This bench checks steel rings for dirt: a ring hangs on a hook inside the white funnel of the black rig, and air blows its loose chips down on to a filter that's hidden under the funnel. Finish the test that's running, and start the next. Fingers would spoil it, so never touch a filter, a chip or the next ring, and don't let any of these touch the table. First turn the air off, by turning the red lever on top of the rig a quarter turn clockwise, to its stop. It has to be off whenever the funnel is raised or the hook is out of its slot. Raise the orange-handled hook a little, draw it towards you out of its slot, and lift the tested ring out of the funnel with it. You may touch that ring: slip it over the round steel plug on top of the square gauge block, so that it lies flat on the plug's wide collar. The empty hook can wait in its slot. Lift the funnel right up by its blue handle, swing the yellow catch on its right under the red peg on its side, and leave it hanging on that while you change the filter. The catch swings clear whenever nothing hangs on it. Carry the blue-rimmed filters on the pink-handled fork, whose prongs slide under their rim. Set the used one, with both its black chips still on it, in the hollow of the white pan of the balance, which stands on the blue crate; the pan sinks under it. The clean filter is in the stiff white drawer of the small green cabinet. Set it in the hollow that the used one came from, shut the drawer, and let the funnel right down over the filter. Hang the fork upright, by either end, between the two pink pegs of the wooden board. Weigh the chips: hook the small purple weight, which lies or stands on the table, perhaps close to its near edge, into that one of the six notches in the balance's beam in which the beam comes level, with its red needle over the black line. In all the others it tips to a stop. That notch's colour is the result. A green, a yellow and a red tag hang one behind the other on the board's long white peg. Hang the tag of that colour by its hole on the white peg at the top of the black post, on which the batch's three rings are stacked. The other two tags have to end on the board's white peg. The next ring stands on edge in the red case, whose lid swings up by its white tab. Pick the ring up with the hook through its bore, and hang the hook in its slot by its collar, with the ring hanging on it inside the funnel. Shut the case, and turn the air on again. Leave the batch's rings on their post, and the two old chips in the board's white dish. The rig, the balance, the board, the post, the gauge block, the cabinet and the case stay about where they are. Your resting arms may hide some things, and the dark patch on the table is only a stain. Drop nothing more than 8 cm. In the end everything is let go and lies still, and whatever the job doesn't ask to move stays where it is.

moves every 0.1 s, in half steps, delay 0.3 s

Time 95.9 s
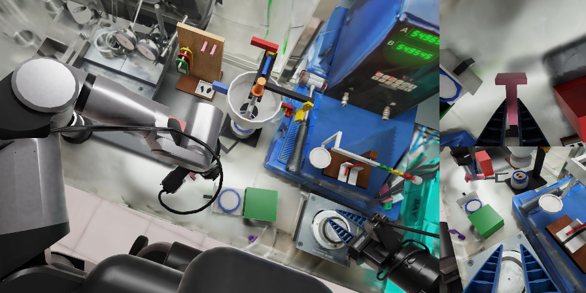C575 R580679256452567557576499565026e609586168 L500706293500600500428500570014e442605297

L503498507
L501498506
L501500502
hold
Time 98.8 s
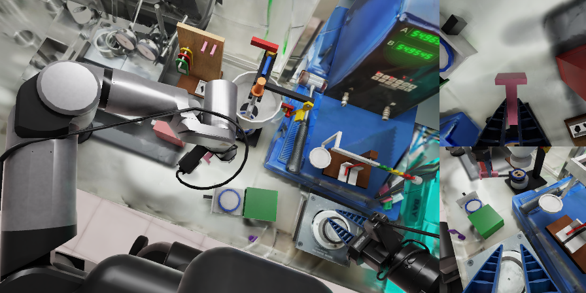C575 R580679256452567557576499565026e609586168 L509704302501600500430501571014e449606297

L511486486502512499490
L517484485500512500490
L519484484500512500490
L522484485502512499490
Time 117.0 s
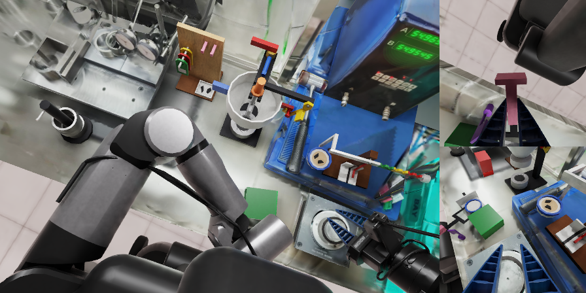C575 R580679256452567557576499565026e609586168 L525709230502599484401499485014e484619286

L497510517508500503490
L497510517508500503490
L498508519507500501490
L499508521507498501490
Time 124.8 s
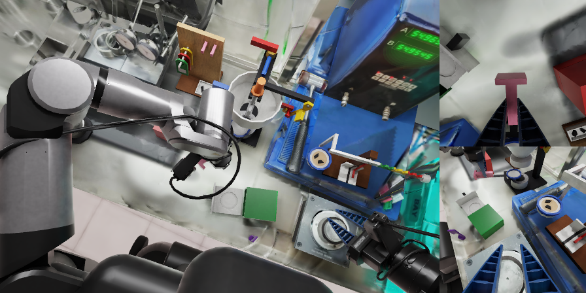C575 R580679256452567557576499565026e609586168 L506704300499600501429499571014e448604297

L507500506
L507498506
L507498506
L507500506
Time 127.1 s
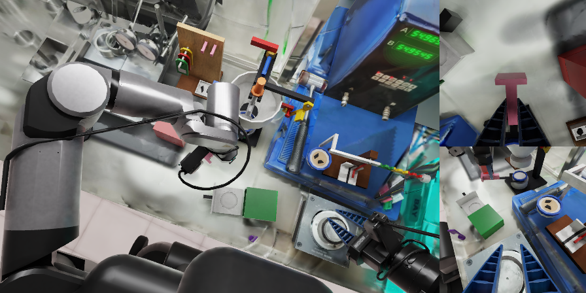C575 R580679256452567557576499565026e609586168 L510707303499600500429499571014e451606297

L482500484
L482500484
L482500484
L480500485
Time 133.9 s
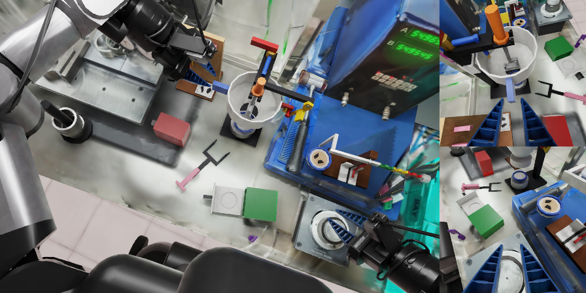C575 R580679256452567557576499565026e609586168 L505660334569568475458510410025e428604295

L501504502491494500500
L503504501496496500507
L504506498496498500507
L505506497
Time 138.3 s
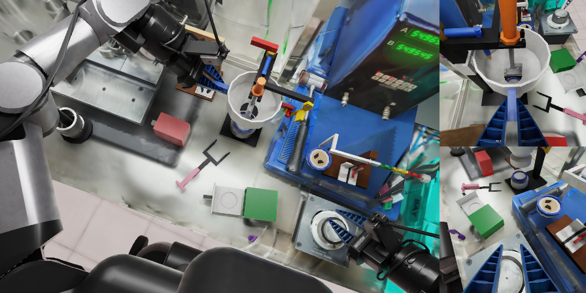C575 R580679256452567557576499565026e609586168 L512665332572564473465500406012e433607296

L498496501
L498496501
L498496501
L498496501
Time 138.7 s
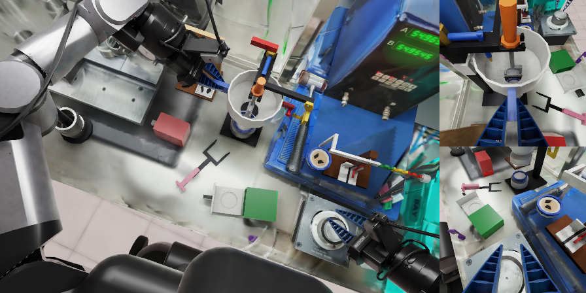C575 R580679256452567557576499565026e610586168 L512664332572564473465500406012e433607296

L498496501
hold
R490508502497494499500 L498508501
R480516505496488495500 L500520500
R477518507497486495500 L500528500
R477516507498486496500 L503528501
R476516505498486496500 L503528501
R477518507497486495500 L502528499
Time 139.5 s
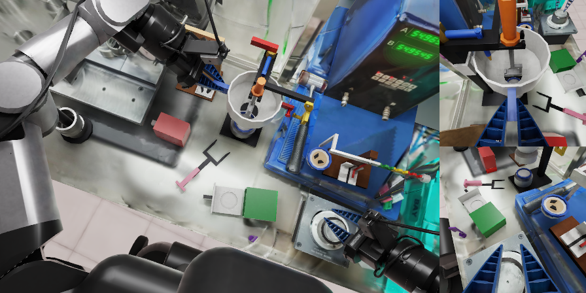C575 R577681256451569552571498570026e611587171 L512667332572564473465500406012e433608296

R477518507496486495500 L502528499
R477516508498486496500 L503528501
R479516507498486496500 L503528501
R477518507498486496500 L503526501
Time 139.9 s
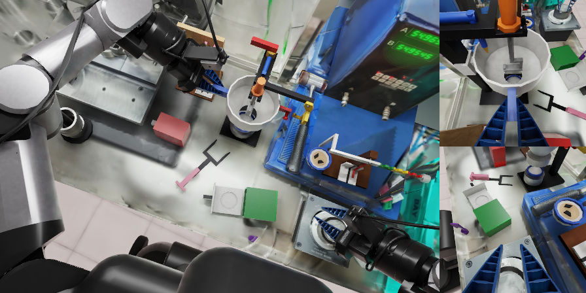C575 R573684257448572546565497576026e613590175 L512672332572564473465500406012e434611296

R476516509498486496500 L503528501
R477516508497486495500 L503526501
R477514508497486495500 L502522499
R477514507498486496500 L502518499
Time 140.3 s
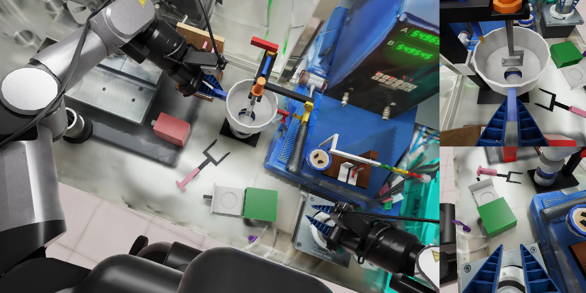C575 R568689258446575539556497583026e615593181 L512678332572564473465500406012e435614296

R477516508498486496500 L503516501
R477518507497486495500 L503516501
R477516507497484495500 L503508501500500500519
R477516507498484496500 L503502501500500500519
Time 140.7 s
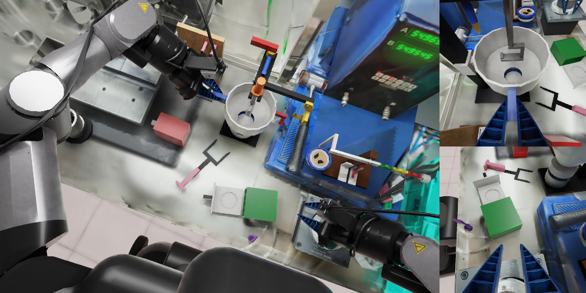C575 R564692260445577532547497588026e616597187 L512682332572564473465500406012e436616296

R479516507498486496500 L502500499500500500514
R478518506496486495500 L504500498
R483512506498490496500 L494492501
R489506505499494498500 L485484505
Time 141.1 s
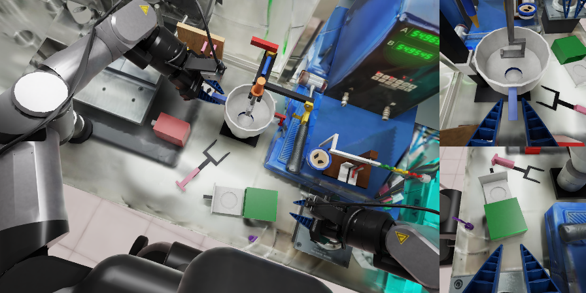C575 R559695261445580525537497593026e617600193 L512683333571565473465500406029e436617296

R492506502 L479480507
R493506503499496498500 L482480508
R492506502499494498500 L480478509
R493506503499494498500 L482478508
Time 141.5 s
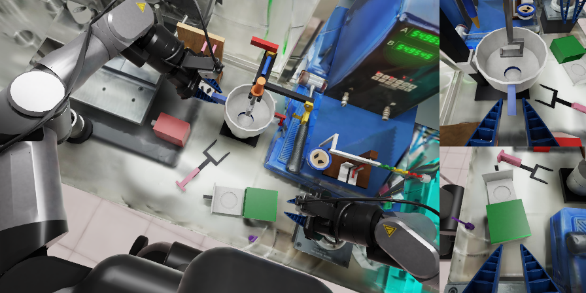C575 R557697262445581521533497594026e617602198 L509681333571565473465500406029e435616296

R495504503 L490486507
R488510503499494498500 L492490497
R482516504498488496500 L489490490
R478518506496486495500 L486494484
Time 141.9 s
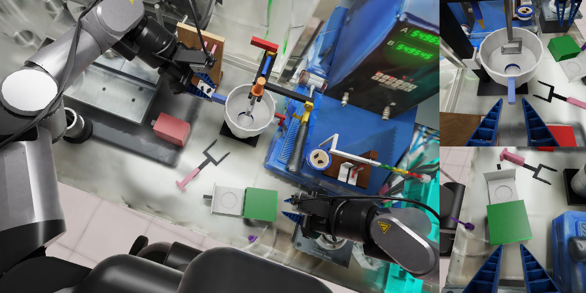C575 R555698262446582519529497596026e617603201 L506678335571565473465500406029e433614296

R477516508497486495500 L489500481
R481512507498488496500 L494490483
R486510502499492498500 L497478488
R490508502499494498500 L498472492
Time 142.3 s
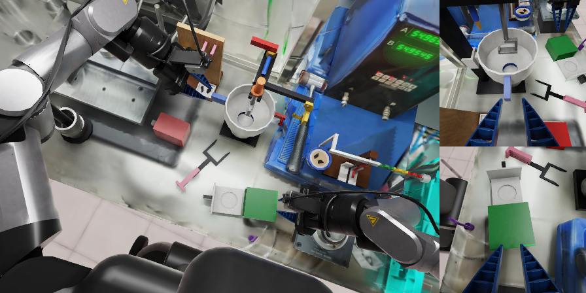C575 R552701263447584513522498598026e616605205 L503676332571565473465500406029e429612295

R492508502499494498500 L499474494
R493506503499494498500 L500478496
R496504502 L501480497499500498471
L504480498499500498471
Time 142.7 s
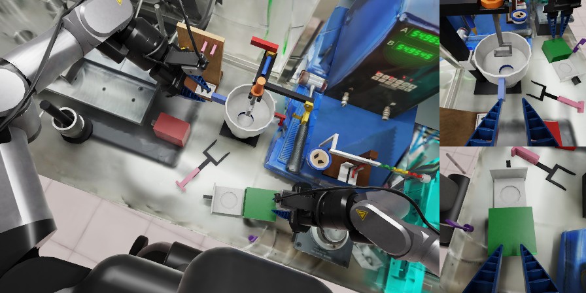C575 R549703264448585510516499599026e615607210 L502672330571565473465500406029e425609294

L504480498500500500485e500480500
L504480498e502480499
L500486500
L500488500
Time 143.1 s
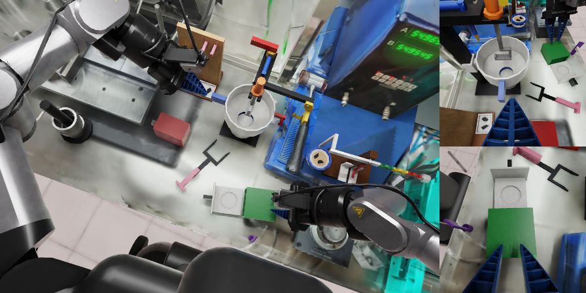C575 R549704264448585509514499599026e615607211 L502668330572564473465499406000e424607294

L501488497
L501488497
L501490497
L501492497
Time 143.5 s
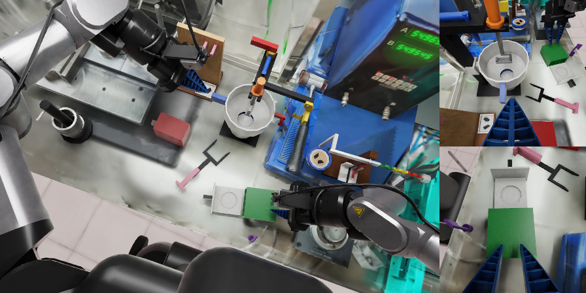C575 R549704264448585508514499599026e614607212 L502666330571565473465500406000e424605293

L501492497
L501492497
L502492499
L502492499
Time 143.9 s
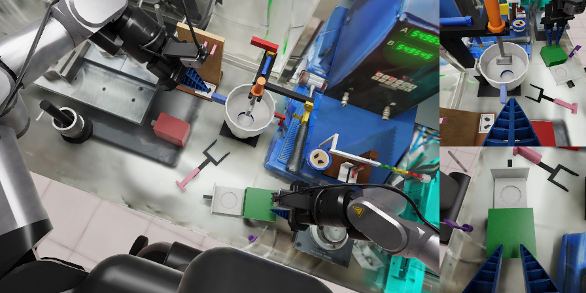C575 R549704264448585508514499599026e614607212 L502665330571565473465500406000e424604293

L500492500
L500492500
L500490500
L502490499
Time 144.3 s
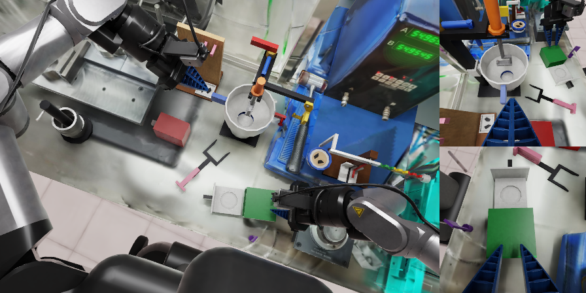C575 R549704264448585508514499599026e614607212 L502663330571565473465500406000e424603293

L502490499
L501492497
L501494497
L502496499
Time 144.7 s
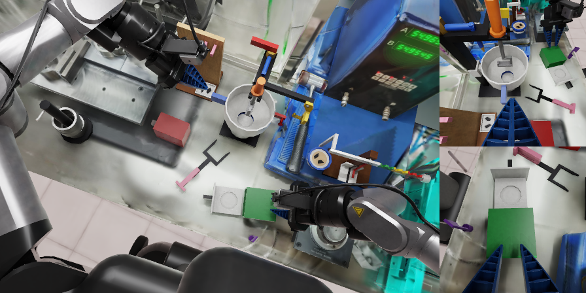C575 R549704264448585508514499599026e614607212 L502662330571565473465500406000e423603293

L502498499
hold
L504498498
L504498498
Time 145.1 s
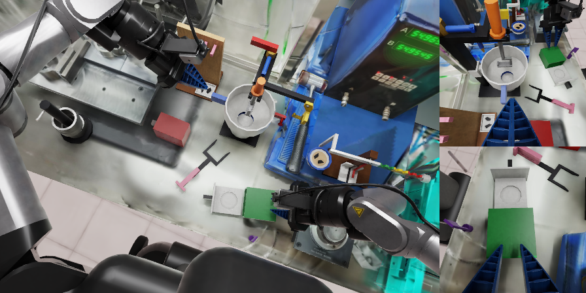C575 R549704264448585508514499599026e614607212 L502661330571565473465500406000e423602293

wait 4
L501508497e497504499
L501532488e493510499
L502566475e486520498
L499596461500500504500e480528494
L498614444e477534493
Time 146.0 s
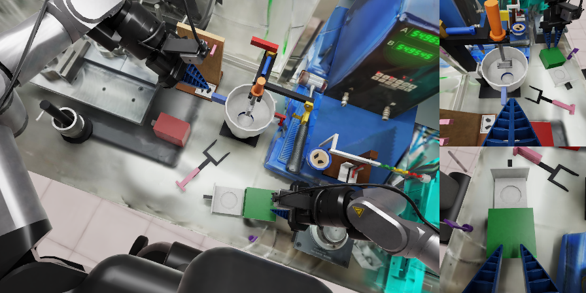C575 R549704264448585508514499599026e614607212 L503663329572564473465500406000e423604293

L498622424e471540489
L495624405498502501500e469542486
L495618390e468542484
L492606380496500500500e467540480
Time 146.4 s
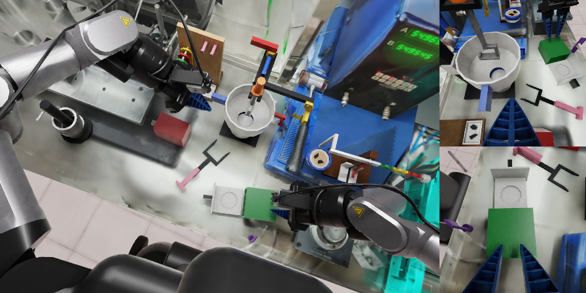C575 R549704264448585508514499599026e614607212 L505684318571565474465501406000e418609291

L493586375495500498500e467538478
L493566377496498495500e469532477
L495548390496498495500e472528478
L494532406494496496500e475522481
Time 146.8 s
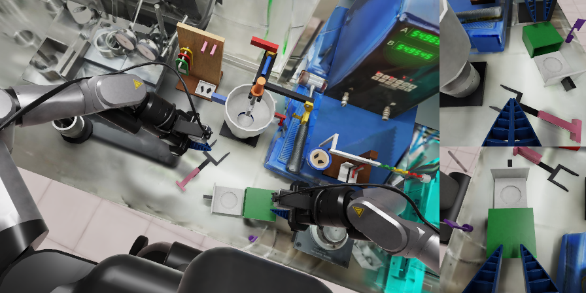C575 R549704264448585508514499599026e614607212 L505705295572564473464501407000e412617288

L496518429e482516484
L495512456e489508490
L494506483e496504495
L495504498
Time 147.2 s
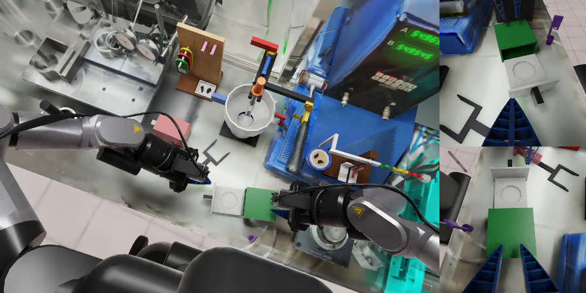C575 R549704264448585508514499599026e614607212 L505711278575561473465500406000e408622285

L496504500
L496504500
L496504500
L496504500
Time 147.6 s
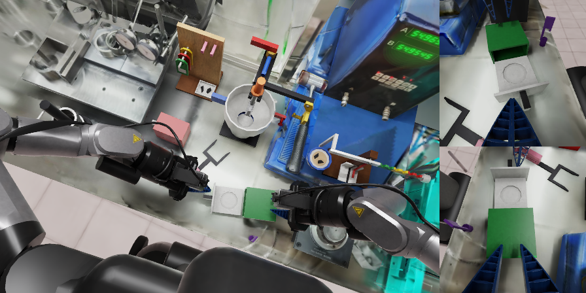C575 R549704264448585508514499599026e614607212 L505712274575560472466500406000e407623284

L496504500
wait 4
R500510500 L502500499
R498522501 L506500499
R499522498 L508498498499500498500
R499516498 L510498498
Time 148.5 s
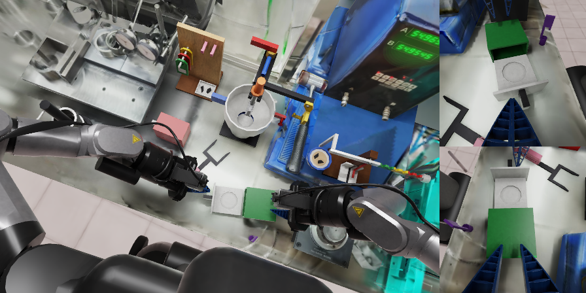C575 R549704264448585508514499599026e614608212 L505712274575561473466500406000e407623284

R500512500 L510498498
R500512500 L510498498
R502508499 L517498499498500496500
R501506497 L525498497497500495500
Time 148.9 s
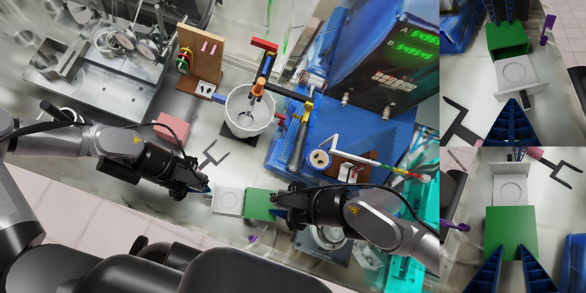C575 R548708264448585508514499599026e614609213 L506713274575560473466500406000e407624284

R501506497 L531498495497500495500
R501506497 L532496494497500495500
R501506497 L532496494497500493500
R503506496 L532496494498500492500
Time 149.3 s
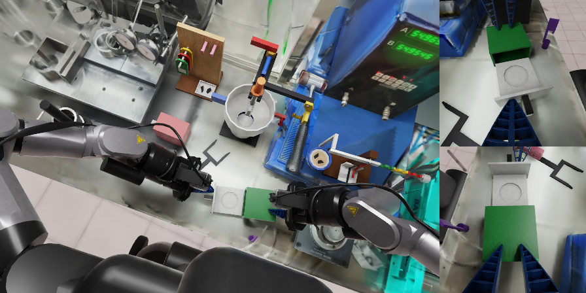C575 R548708264448585508514499599026e614610213 L509713274576559472466499406000e409626284

R503506496 L532496494498500492500
R503506496 L532496494497500493500
R503506496 L533496496497500495500
R503506496 L533496496497500495500
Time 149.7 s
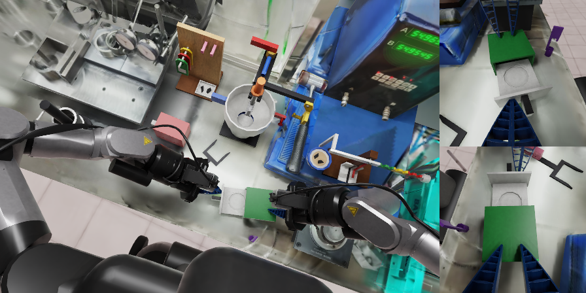C575 R548708264448585509514499599026e614610213 L515713273579555472466500406000e411630285

R503506496 L535494495497500493500
R503506496 L533494496497500493500
R503506496 L532494494497500493500
R503506496 L532494494498500492500
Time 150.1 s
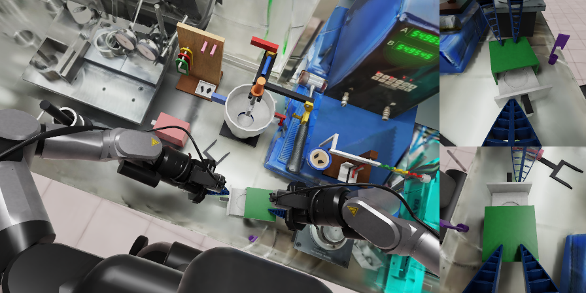C575 R548708264448585509514499599026e614610213 L521713272581552471467500406000e414634285

R503506496 L531494495499500494500
R503506496 L529494495497500495500
R503506496 L524494495
R503506496 L522496496
